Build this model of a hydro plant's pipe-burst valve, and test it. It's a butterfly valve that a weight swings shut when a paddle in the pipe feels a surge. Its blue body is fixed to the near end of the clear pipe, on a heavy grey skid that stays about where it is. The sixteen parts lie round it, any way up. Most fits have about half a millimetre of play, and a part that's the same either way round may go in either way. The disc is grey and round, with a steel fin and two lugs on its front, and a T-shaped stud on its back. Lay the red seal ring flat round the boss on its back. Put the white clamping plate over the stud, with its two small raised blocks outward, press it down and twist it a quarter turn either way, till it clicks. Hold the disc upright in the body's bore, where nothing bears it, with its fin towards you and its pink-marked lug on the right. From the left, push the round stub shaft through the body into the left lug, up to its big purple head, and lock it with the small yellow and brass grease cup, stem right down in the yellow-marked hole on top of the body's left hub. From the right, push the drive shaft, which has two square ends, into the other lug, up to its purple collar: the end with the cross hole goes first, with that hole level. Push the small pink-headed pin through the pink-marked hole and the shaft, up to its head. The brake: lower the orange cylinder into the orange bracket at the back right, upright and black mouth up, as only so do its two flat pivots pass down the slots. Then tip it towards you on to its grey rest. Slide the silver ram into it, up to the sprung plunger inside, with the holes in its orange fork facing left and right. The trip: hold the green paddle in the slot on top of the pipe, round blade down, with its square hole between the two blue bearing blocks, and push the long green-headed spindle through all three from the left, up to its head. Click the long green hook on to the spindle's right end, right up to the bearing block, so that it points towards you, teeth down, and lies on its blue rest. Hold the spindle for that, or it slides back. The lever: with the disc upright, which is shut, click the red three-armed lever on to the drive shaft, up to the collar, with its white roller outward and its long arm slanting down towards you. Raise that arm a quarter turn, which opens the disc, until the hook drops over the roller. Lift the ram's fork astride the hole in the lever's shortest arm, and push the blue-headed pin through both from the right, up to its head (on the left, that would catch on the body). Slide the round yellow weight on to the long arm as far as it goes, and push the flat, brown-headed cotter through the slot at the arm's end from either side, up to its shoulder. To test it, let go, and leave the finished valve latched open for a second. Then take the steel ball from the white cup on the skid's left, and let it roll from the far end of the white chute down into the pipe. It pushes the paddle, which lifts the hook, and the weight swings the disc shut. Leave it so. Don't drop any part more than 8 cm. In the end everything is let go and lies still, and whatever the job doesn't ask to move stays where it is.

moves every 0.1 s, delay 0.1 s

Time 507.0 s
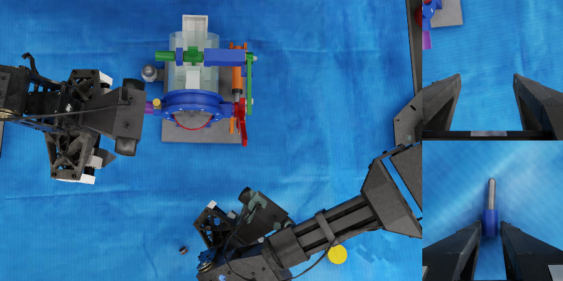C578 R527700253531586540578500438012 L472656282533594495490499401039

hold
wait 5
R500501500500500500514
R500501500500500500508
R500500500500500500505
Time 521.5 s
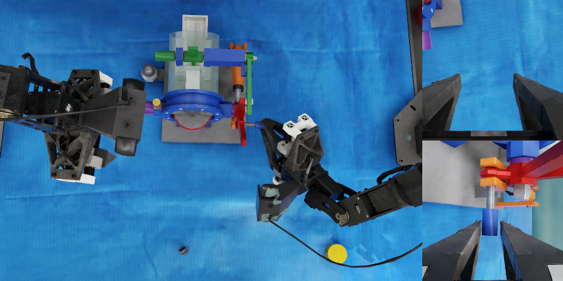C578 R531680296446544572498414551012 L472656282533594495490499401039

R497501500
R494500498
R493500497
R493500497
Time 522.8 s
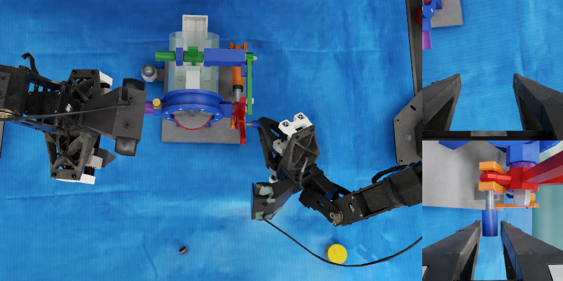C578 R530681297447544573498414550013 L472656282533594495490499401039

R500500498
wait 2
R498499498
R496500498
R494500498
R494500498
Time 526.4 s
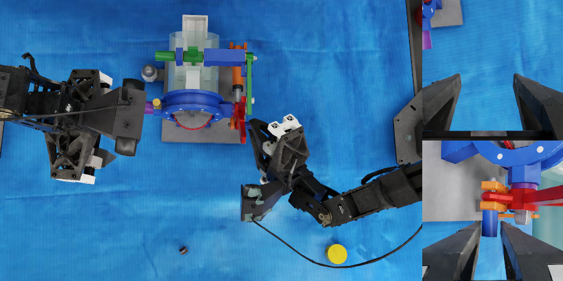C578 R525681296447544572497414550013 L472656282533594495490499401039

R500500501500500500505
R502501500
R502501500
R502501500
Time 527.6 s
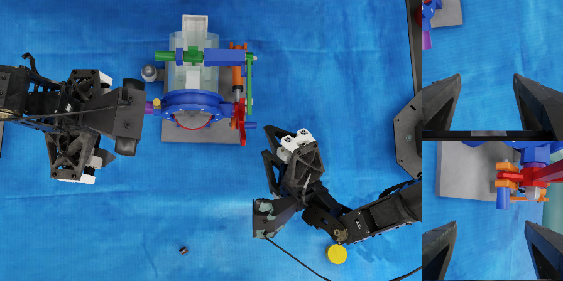C578 R532680287452552570494418557054 L472656282533594495490499401039

R518501471484505494500
R520501465481505493500
R521502462481505492500
R521501462480505492500
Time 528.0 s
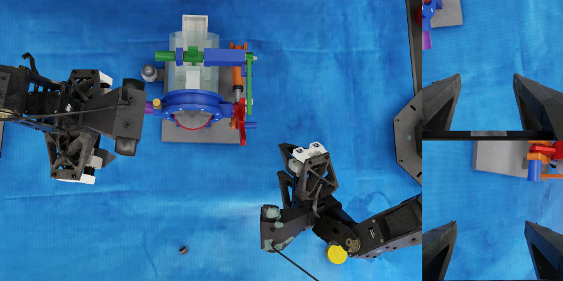C578 R540681279462568563491430571054 L472656282533594495490499401039

R522502462480506492500
R522501461480506493500
R522501461480505492500
R521501461480505492500
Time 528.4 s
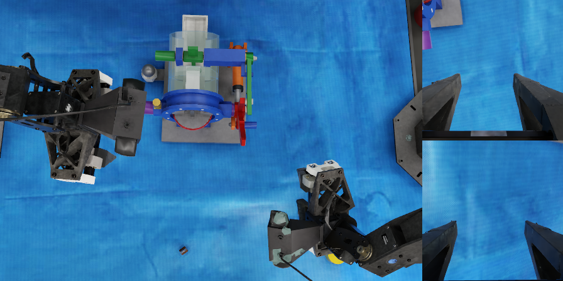C578 R548683267476584549491448585054 L472656282533594495490499401039

R521501461480505492500
R522501461480505492500
R521501461480505493500
R513498472486503496500
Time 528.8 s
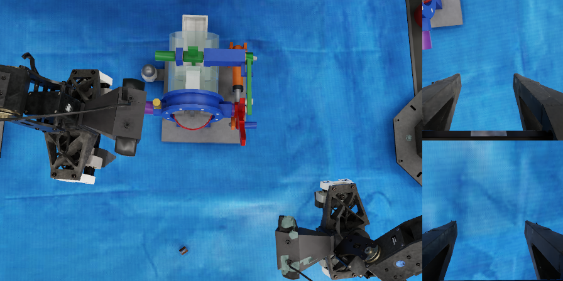C578 R557685256489595530493469595054 L472656282533594495490499401039

R511498474487503496500
R511498474487503496500
R512499475488503496500
R507498481491501498500
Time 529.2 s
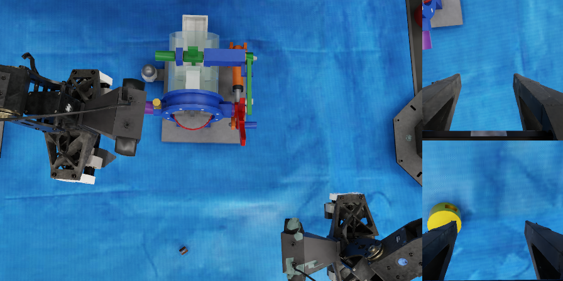C578 R562686248498599517497483599054 L472656282533594495490499401039

R506497483492500499500
R505497485492501499500
R506498486493501499500
R506498488494500499500
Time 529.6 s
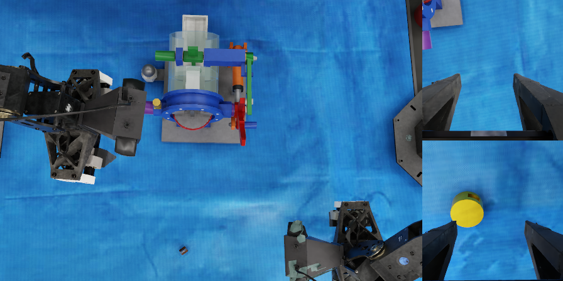C578 R564686244501600508499492600054 L472656282533594495490499401039

R506499489495500499500
R507500490495500498500
R507500490495500498500
R507500492496499499500
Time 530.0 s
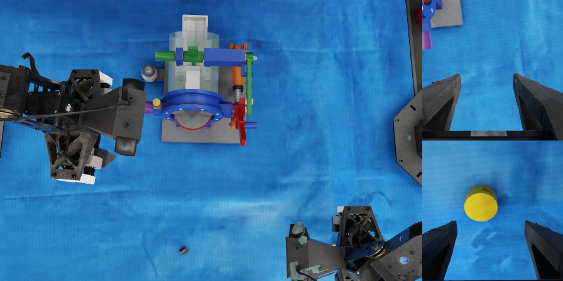C578 R566686241503600503501497600054 L472656282533594495490499401039

R505500495
R504500497
R502499498
R502499498
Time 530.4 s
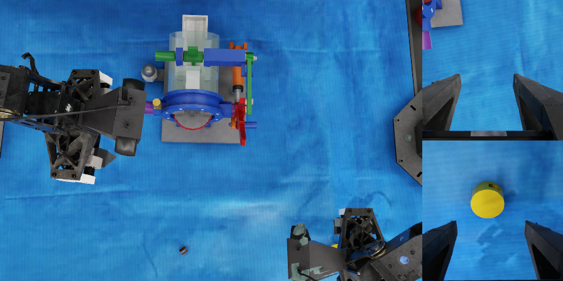C578 R566687239504600501501499600054 L472656282533594495490499401039

R502499498
R502499498
R502499498
hold
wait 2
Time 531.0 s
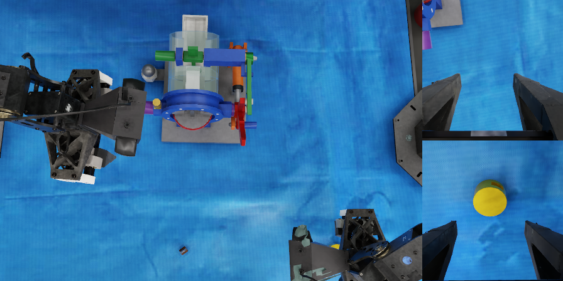C578 R567686239504600500500500600054 L472656282533594495490499401039

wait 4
R501512500500506501500
R501520500501511502500
R501520500501510502500
R501520501502506501500
R501520502502504500500
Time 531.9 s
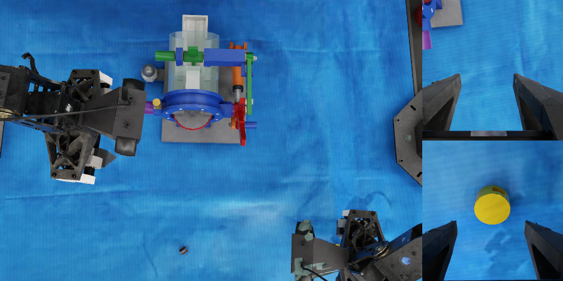C578 R567691238501600499509501600054 L472656282533594495490499401039

R501519502502503500500
R501516501
R501511501
R502510502
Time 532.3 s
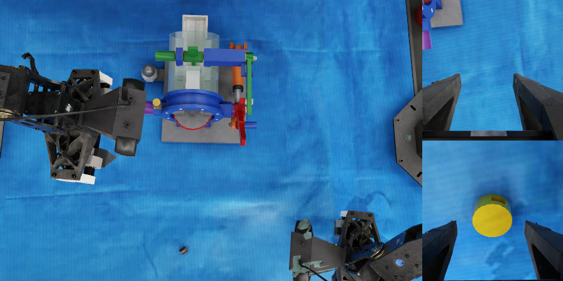C578 R567695238500600500512500599054 L472656282533594495490499401039

R501511502
R501512502
R501510502
R501509502
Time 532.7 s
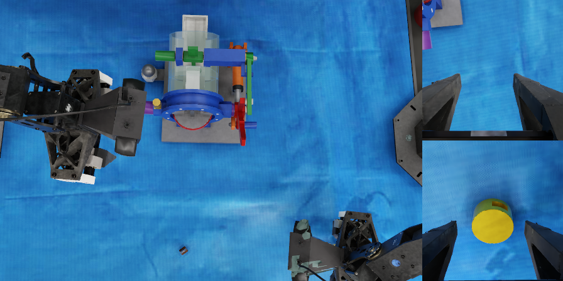C578 R567698238500600500512500599054 L472656282533594495490499401039

R501509502
R501508502
R502506502
R502504502
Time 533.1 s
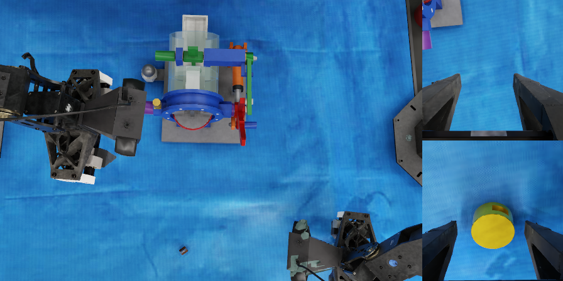C578 R567699238500600500512500599054 L472656282533594495490499401039

R502504502
R501504503501501499460
R501504502501501499460
R501504502501501499460
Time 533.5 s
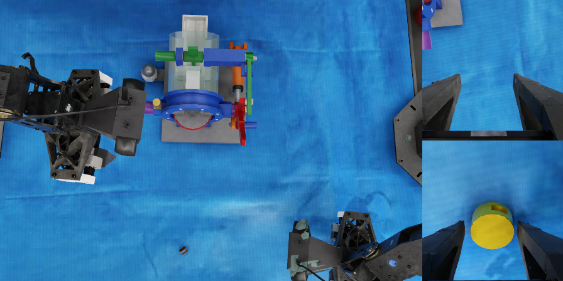C578 R567700238500600500512500599038 L472656282533594495490499401039

R501503502501501499465
R501503502501501499465
R501503502501501499465
R501503502
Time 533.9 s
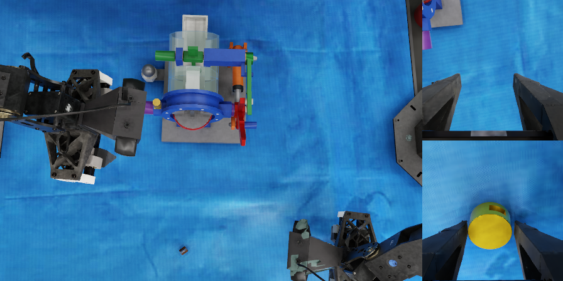C578 R567700238500600500512500599036 L472656282533594495490499401039

R501503502
R501503502
R501503502
R501503502
R501503502
R500503502
R501503502
R501503502
R501503502
R501503502
R501503502
R501503502
R499489503500501500490
R497475504499502501490
R488470507494507506490
R477471509489512510490
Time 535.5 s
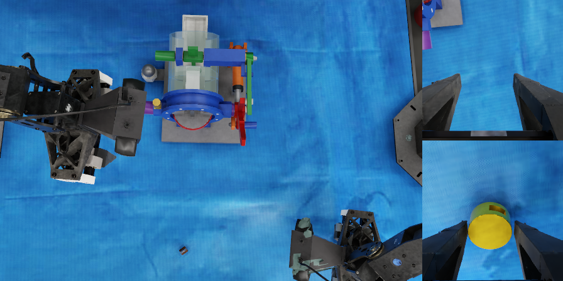C578 R568696239500600500513500599036 L472656282533594495490499401039

R473477512487515512490
R473480512486516513490
R475481510486516513490
R476481510486515513490
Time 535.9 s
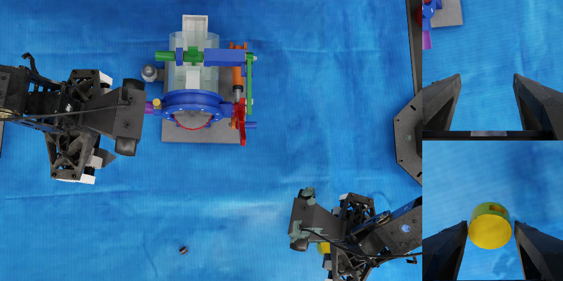C578 R561690242488599489526514596036 L472656282533594495490499401039

R476481509486515513490
R477482509486516513490
R479483509487516513490
R480484508487515513490
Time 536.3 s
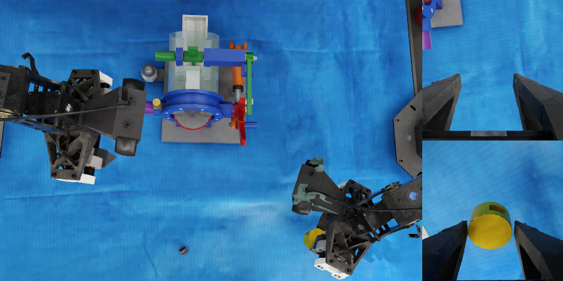C578 R553684246469592476541536584036 L472656282533594495490499401039

R481485507487515513490
R482486508486515513490
R485488507486515513490
R486488508486515514490
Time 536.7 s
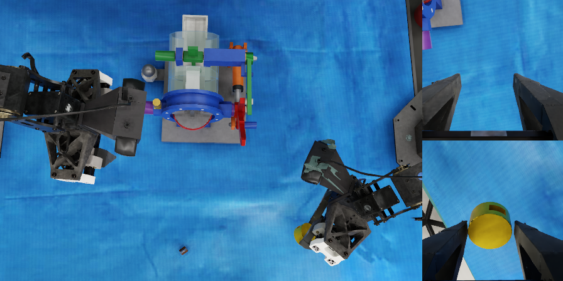C578 R548681248452582469549554569036 L472656282533594495490499401039

R485487508487514514490
R485486509486514514490
R483484510486514513490
R482482511487513514490
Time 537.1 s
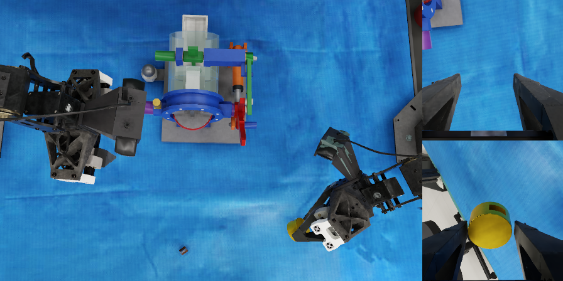C578 R545678250436569467551571549036 L472656282533594495490499401039

R480480514488513514490
R478478517487515514490
R477477519487515513490
R476476520487515513490
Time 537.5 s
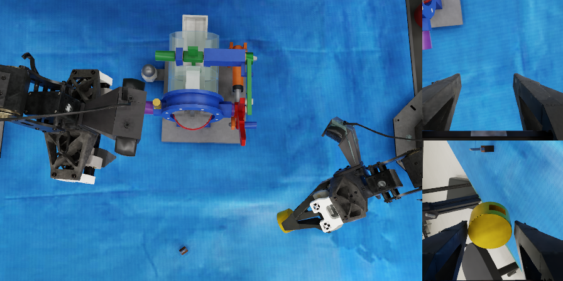C578 R539672254421552468545585528036 L472656282533594495490499401039

R477478522488515512490
R477477523488515512490
R478478523488515512490
R478478522487514513490
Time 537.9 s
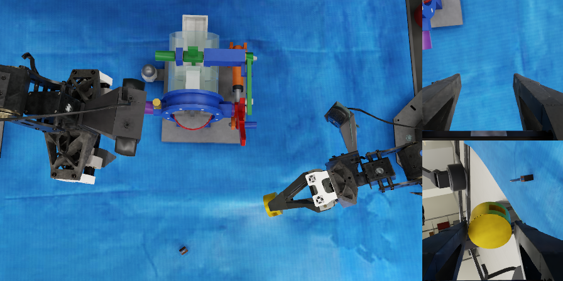C578 R532664260410536476536593506036 L472656282533594495490499401039

R479478522487514513490
R479476522487514514490
R480476522487514514490
R481475522487513514490
